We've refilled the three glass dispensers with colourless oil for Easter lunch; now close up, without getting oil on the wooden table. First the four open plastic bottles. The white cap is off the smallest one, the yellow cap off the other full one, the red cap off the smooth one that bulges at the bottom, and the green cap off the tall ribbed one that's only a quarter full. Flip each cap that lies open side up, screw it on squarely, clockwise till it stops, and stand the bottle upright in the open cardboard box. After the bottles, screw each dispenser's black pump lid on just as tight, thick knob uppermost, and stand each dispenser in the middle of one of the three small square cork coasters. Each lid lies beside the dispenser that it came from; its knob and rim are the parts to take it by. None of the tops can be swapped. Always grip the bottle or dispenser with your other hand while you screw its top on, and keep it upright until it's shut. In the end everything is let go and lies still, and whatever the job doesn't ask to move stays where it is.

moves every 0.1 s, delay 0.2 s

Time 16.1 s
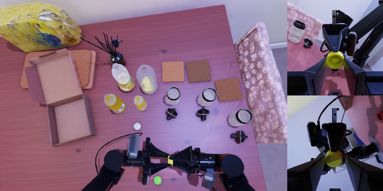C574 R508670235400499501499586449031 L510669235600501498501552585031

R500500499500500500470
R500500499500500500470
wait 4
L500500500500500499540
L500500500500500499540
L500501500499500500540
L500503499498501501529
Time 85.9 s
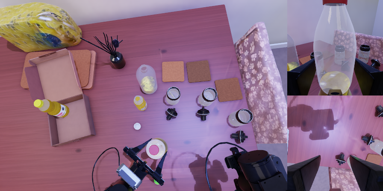C574 R554655231489598514467483593056 L498661249562499579421502562065

R505499501 L474498512499491500490
R505499501501501499500 L475499511499491500490
R506499501501502499500 L471499512499490500490
R506499501 L464497516500487500490
R504498501 L474498512500491500490
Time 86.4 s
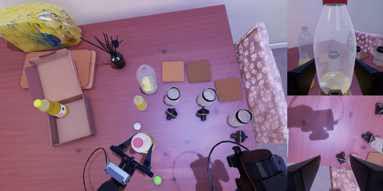C574 R555655232490598514469483594056 L485659255549500587413502549065

R504498501502502499500 L475498511500491500490
R505497501502502499500 L471496512499490500490
R506497502501503499500 L465495515499488500490
R505497501 L476496511500492500490
R505497501501502499500 L476495512500492500490
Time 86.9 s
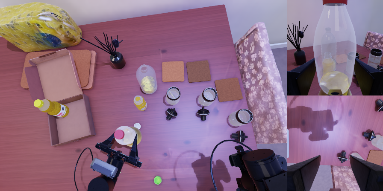C574 R557655232490598514473483595056 L468658261531500595405502531065

R505497501 L472493514500491499490
R505497502501502499500 L465491517500489499490
R504497501 L476493511500492500490
R504497501501502499500 L477493511500493500490
R505497501501502498500 L473493514500492500490
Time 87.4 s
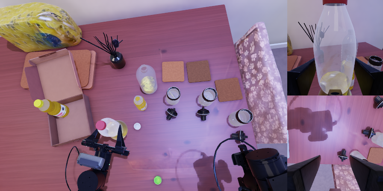C574 R558654233490598515476483596056 L455656267517500599401502517065

R506496502501503498500 L466491517501490500490
R505497502 L477494512500493500490
R505497502 L477494511500493500490
R505496502501502499500 L472494514500493500490
R506496502 L465493517500490500490
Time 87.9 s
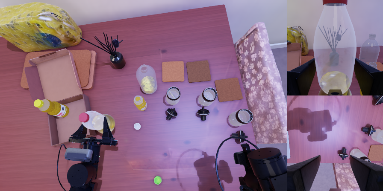C574 R558654233491598516480483596056 L443653272504500600400502504065

R505497501 L477495512500493500490
R505497501501501499500 L478496512500494500490
R505496502501502499500 L472496515500493500490
R505496502 L464494517500491500490
R504497502 L476495511501494500490
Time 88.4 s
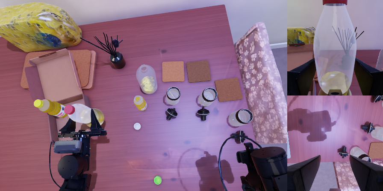C574 R560653234491598516483482597056 L430651278492500600400502492065

R504497501500501498500 L476497511501494500490
R504496502 L472497515501494500490
R505496502501502498500 L464495517501491500490
R505497501 L476494512501494500490
R505497501 L477498511501494500490
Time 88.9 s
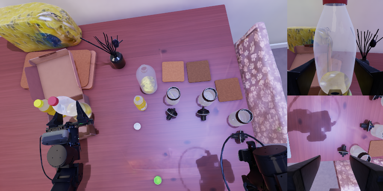C574 R561652235492598516486483597056 L415651285479500598402502479065

R506496502501501499500 L472502514501494500490
R506496502 L467505515500492500490
R505497502500501499500 L474514512501494500490
R505497502 L482523510502496501490
R504497502 L490520506
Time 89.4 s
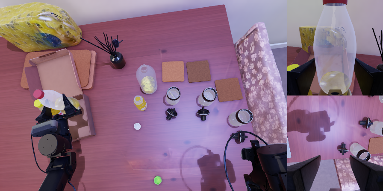C574 R562651236492598517489482598056 L400653291467500594406502467065

R503497501501500499500 L496521502
R503497501 L499520501
R503497501 L500524501
R503498501 L500520501
R503498500 L500513501
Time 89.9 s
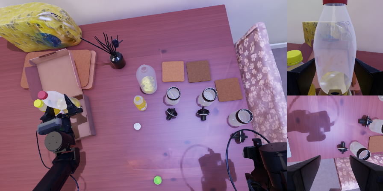C574 R563651237493598517490482598056 L397665292465500594406502465065

R503498500 L500511500
R503498500500499499500 L500510500
R503498500 L500509500
R502499500 L501508500
L501508500
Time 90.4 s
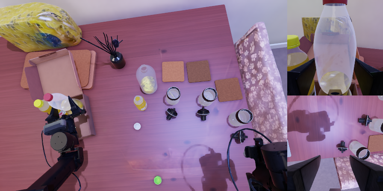C574 R564650237493598517491483598056 L397671292465499594406502465065

L501506500
R502499501 L501505500
R502499501 L501506500
L501505500
L501503500
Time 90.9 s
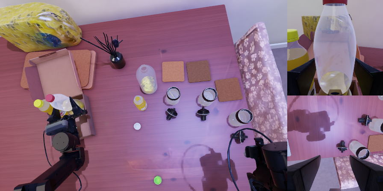C574 R564650237493598517490482598056 L397674292465499594406502465065

hold
hold
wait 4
L501501500499500500515
L500501500499500500515
L500501500499500499513
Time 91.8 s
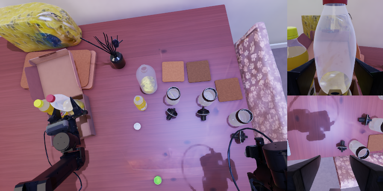C574 R564650237493598517490482598056 L397674292465499594406502465066

L499507500
L499509500497500499500
L500506500
L500505500
L500504500
